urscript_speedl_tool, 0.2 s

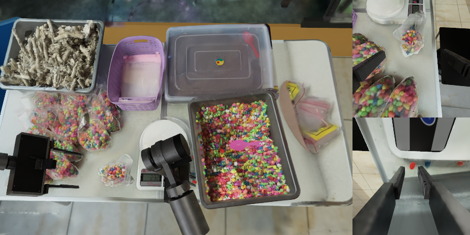R -27 935 146, 28 96 -1, 2 1 100, 20. L -374 851 169, 65 76 2, 3 0 -100, 91. Camera 964, -8 93 36, 100 8 0

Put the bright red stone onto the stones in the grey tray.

speedl(in_tool([-0.002, -0.008, 0.007, 0.00, 0.00, 0.00]), a=5) # right
rq_move(197) # right
speedl(in_tool([0.000, 0.000, 0.000, 0.00, 0.00, 0.00]), a=5) # left
rq_move(0) # left
